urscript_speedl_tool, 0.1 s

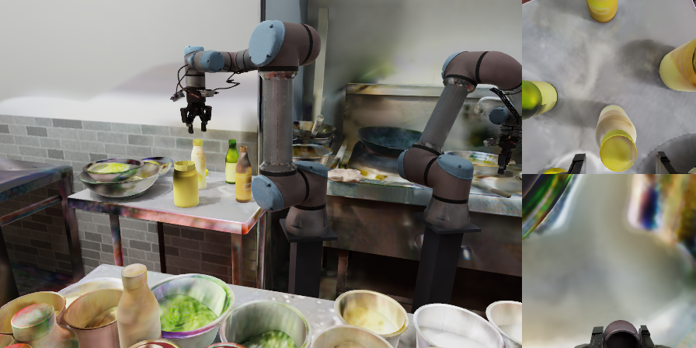R 1161 464 1635, -1 100 -1, -73 -1 -69, 32. L -255 254 1429, -1 100 0, -66 0 -75, 61. Camera 539, 0 29 96, 100 -1 0

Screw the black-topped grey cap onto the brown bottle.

speedl(in_tool([-0.133, 0.061, -0.246, 0.00, 0.00, 0.04]), a=5) # right
rq_move(255) # right
speedl(in_tool([0.000, 0.000, 0.000, 0.00, 0.00, 0.00]), a=5) # left
rq_move(75) # left
